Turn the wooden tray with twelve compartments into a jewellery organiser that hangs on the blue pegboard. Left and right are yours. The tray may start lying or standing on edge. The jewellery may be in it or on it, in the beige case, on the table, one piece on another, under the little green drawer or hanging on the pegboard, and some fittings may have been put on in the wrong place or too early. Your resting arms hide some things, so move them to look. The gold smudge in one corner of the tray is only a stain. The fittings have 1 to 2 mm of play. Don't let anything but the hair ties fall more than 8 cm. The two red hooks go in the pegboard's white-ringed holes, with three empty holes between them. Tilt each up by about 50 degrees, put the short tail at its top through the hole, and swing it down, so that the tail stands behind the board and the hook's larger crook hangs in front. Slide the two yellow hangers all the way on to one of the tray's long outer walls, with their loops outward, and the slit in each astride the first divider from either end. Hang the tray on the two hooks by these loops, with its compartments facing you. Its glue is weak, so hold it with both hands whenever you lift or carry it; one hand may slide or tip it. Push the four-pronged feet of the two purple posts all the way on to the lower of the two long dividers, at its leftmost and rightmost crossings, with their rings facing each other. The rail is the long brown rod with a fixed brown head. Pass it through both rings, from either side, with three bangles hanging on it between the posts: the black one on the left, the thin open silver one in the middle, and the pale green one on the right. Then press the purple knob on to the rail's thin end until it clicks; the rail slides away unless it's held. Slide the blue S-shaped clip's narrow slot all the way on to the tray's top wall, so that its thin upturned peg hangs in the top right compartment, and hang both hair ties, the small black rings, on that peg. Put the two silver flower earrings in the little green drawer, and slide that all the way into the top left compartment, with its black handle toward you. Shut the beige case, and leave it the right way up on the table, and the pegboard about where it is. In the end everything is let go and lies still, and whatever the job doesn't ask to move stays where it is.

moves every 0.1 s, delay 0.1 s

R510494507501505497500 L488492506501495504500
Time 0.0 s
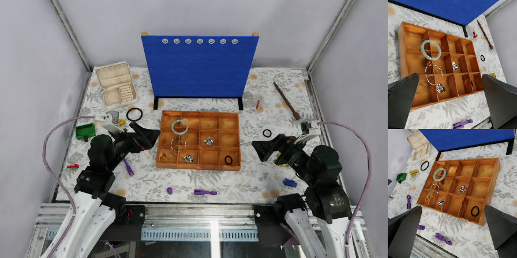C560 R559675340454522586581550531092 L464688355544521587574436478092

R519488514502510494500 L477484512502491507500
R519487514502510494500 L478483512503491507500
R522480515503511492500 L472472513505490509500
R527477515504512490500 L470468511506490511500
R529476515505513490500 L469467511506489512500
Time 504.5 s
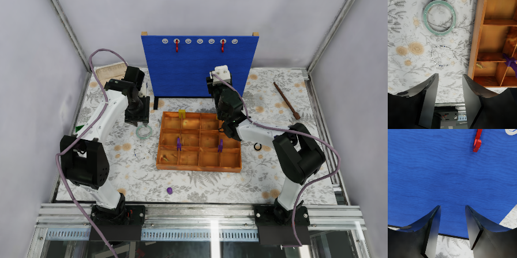C560 R525684414487495599597481512036 L455711376504597524600497497036

R498518502483497499500 L529532492481501502500
R501518502483498499500 L529532491481500503500
R503523500479499499500 L525534490483500503500
R505528498476499499500 L521535488485499503500
R507532495474500499500 L511523487489498502500
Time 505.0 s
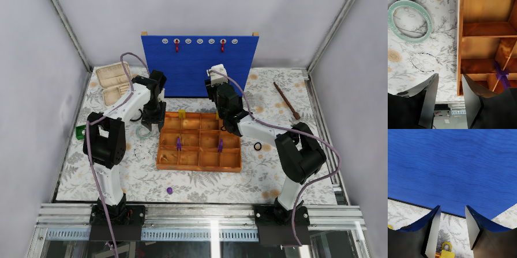C560 R526694415483519597596479520036 L465726376500600505600500494036

R510536492472500499500 L506510490493498500500
R513539487470502499500 L503501492496498499500
R514540484469502499500 L502498493497498499500
R516541480469504499500 L501498493497498499500
R517543476468505499500 L501498493497498500500
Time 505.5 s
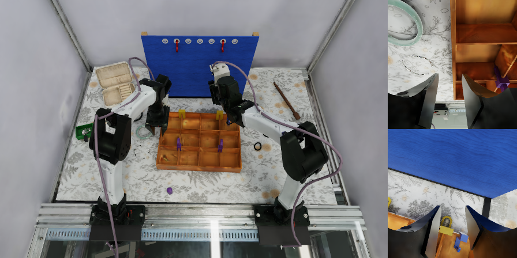C560 R530705411483548586595485527036 L466729375500600501600501494036

R518543472467506499500 L501498493497498500500
R519541469467507499500 L501498493497498500500
R521535465468508499500 L501498493497498500500
R521531462468509499500 L501498493497498500500
R522527459468510499500 L501498493
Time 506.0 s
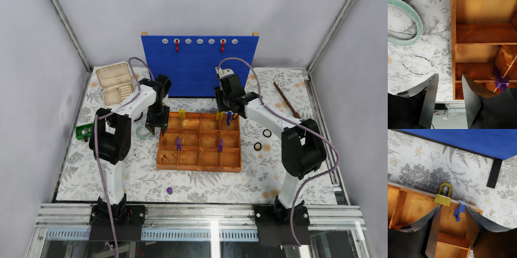C560 R537717402488575565597494525036 L466729375500600501600500495036

R521524458468510499500 L501498494
R522521455468511498500 L501498494
R522518453468512498500 L501498494
R521515451469513498500 L501498494
R520512451470513497500 L501498494
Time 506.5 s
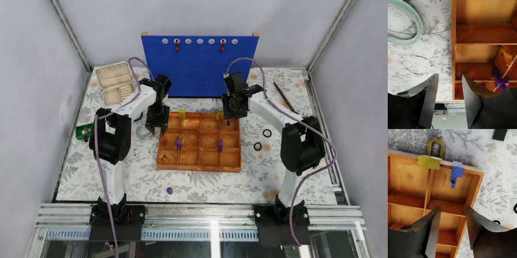C560 R544723389493592538599501515036 L466729375500600501600500495036

R516508461476510497500 L501498494
R514506464478510497500 L501498494
R512505468480509497500 L501498494
R511504470481509497500 L501498495
R510503474484508497500 L501498495
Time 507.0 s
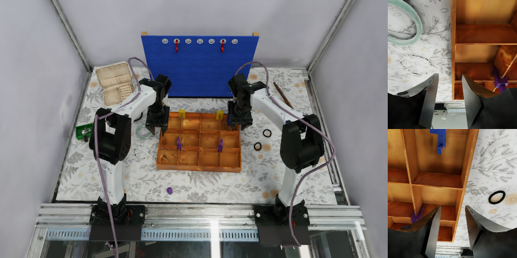C560 R549725378496599516600503505036 L467729375500600501600500496036

R509505478486507497500 L500498496
R508505481488506497500 L500499497
R507507483489505496500
R507508483490505496500
R507509483490505496500
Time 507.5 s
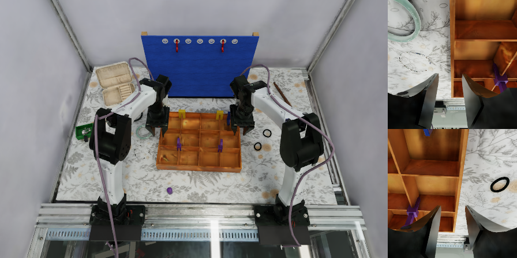C560 R550726374497600508600503501036 L467728374500600500600500496036

R508510482490505496500
R508510483490504496500
R508509484490504496500
R507507486491503496500
R507506487492503495500
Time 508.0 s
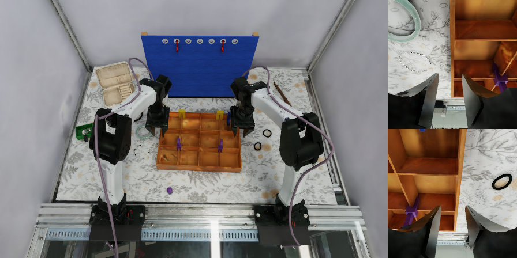C560 R551727373496600505600504499036 L467728374500600499600500496036

R507505487493503495500
R506505488493503495500
R506505488493502495500
R506505488493502496500
R506505488493502496500
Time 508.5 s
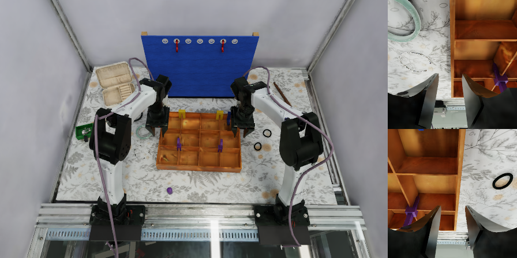C560 R551727372496600505600504498036 L467728374500600499600500496036

R506505488493502495500
R506505488493502495500
R507505488493502495500
R507505488493502495500
R507505488493502495500
R506505488493502495500
R506505488493502495500
R505504490494502496500
R504503492495501497500
R504502493496501497500
R504502493496501497500
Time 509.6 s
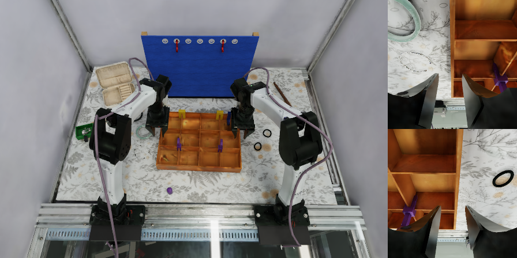C560 R551728371497600502600503497036 L467728374500600499600500496036

R504502493496501497500
R504502493496501497500
R504502493496501497500
R504502494497501497500
R503501496498501498500
R502500498
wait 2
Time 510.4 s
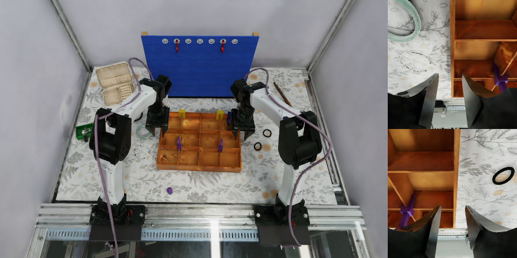C560 R551728370498600499600501496036 L467728374500600499600500496036

R502509499 L501509500
R503517499 L503516500
R503519498 L503518500
R502520501 L502522500
R500517506 L502522502
R499516507 L501523503
R500515507 L501523503
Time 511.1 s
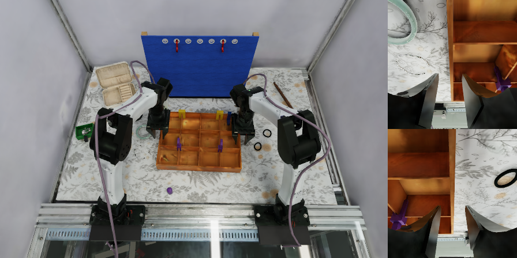C560 R552735368500600497600500496036 L467732373500600499600500495036

R500513506 L501520503
R500512506 L501520502
R500512505 L501519502
R500512505 L501520502
R500511504 L501519501
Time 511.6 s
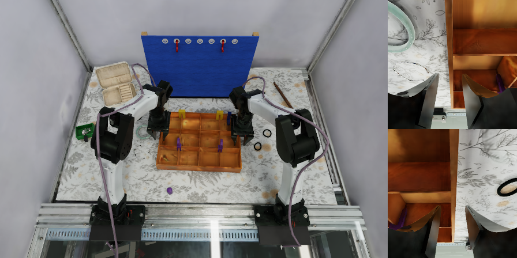C560 R552738368499600497600500496036 L467736373500600499600500495036

R500508505 L501516501
R501506504 L501513500
R501504504 L501511500
R501504503 L501511500
R501503503 L500511500
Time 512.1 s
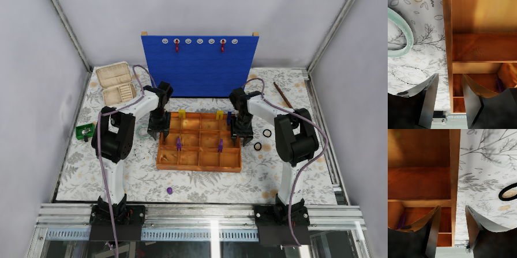C560 R552740368499600497600501496036 L467737374500600500600500495036

R501503503 L500511500
R501503503 L500511499
R501503503 L500511499
R501502503 L500511499
R501501502 L500510500
L500510500
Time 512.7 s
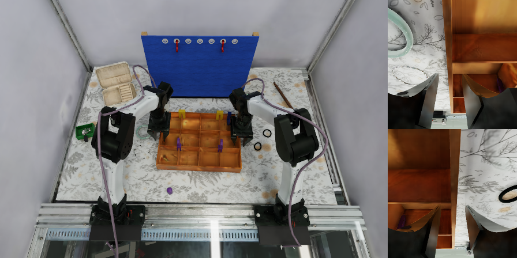C560 R552740369499600499600501496036 L467738374500600500600500495036

L500509499
L500508500
L500507499
L500507500
L500507500
L500506500
L500506499
L500506500
L500506500
L500506500
L500506500
L500506500
L500506499
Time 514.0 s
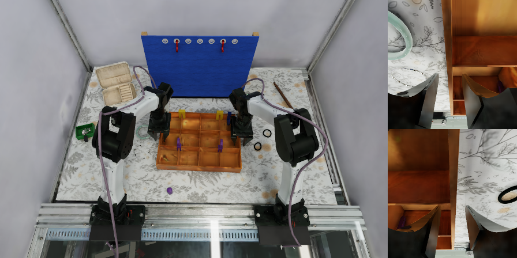C560 R552740369500600499600500496036 L467739374500600499600500495036

L500504499
L500502499
hold
R500500500499501500464 L500501500500499500464
R500500500499501500464 L500501500500499500464
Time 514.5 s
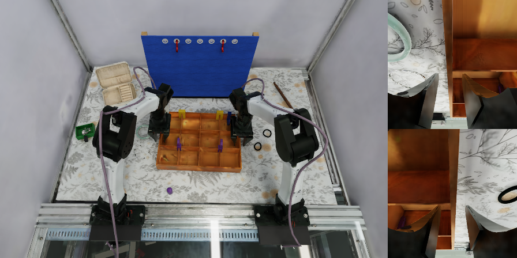C560 R552740369500600499600500496023 L467740373500600499600500496022

R500500500499501500478 L500501500500500500478
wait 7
R499491498 L500491498
R499481496500500500496 L500482496
R499468495 L500469495
R499455494 L501456495
R499444494 L500444494
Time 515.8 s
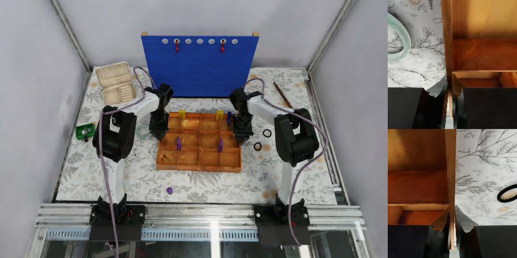C560 R553739368501600497600499496005 L468739373500600497600500496005

R499437496504500501496 L500435496504500500496
R498440499511500501496 L499437498511500500496
R497446500517500501496 L498442498517500499496
R497453501521500501496 L497449500521500500496
R496459502523500501496 L496455501522500500496
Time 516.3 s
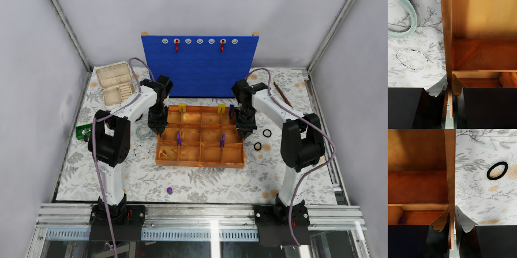C560 R553724368501600505600499496005 L468724372501600506600500496005

R497465505523500501496 L496461505523500500496
R497467512525500500496 L497464510524500499496
R497467517527500500496 L497464513526499499496
R497466519528500500496 L497463516528499499496
R498465520529500500496 L498462517529499500496
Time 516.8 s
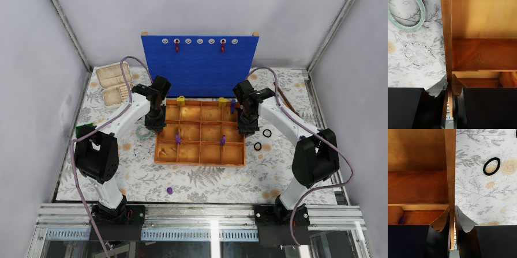C560 R553717367501597525600500497005 L467716371501597525600500497005

R498464522530500500496 L498461519529500499496
R498465523530501500496 L498461522530500500496
R498464525531501500496 L498461523530500500496
R498464526531500500496 L498461524531500499496
R498463528532500500496 L498460525532500499496
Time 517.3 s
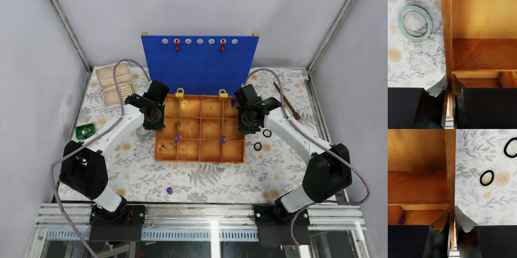C560 R552712369501589546600500497005 L467711372501589546600500497005

R498462529533500500496 L498460526532499499496
R498461531534500500496 L498458527533499499496
R499459532534501500496 L499457529534499499496
R499458533535501500496 L499457530534500499496
R498457534536501500496 L499455532535500499496
